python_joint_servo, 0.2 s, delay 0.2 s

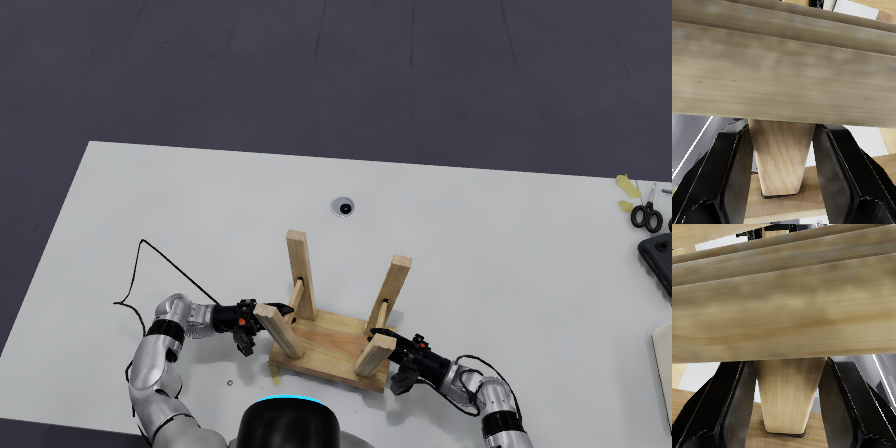R joints 0 -66 18 1 -29 -57 -15, 243 -105 151, 43 90 0, 19 -9 98, 28. L joints -48 46 -51 46 64 -84 53, 277 54 145, 9 -99 8, -23 -10 -97, 28. Camera -30 -50 1043, 49 3 -87, 6 -100 0
right.servo_j([-0.004, -1.150, 0.311, 0.011, -0.502, -0.998, -0.269])
right.gripper.move(0.028)
left.servo_j([-0.844, 0.810, -0.893, 0.802, 1.121, -1.472, 0.921])
left.gripper.move(0.028)

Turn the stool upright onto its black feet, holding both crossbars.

right.servo_j([-0.111, -1.387, 0.511, -0.139, 0.131, -0.890, 0.084])
right.gripper.move(0.000)
left.servo_j([-0.964, 1.106, -1.511, 0.537, -0.021, -1.414, 0.310])
left.gripper.move(0.000)
